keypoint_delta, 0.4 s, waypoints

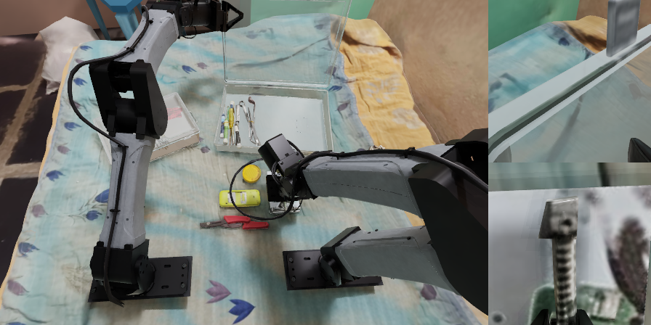R 117 589 244, 4 95 30, 100 -6 5, 14. L -29 353 687, 77 27 58, 63 -18 -76, 61. Camera 603, 1 87 49, 100 -1 0

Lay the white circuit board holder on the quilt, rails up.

R500499500484500501514499502 L500500500497501503503499496
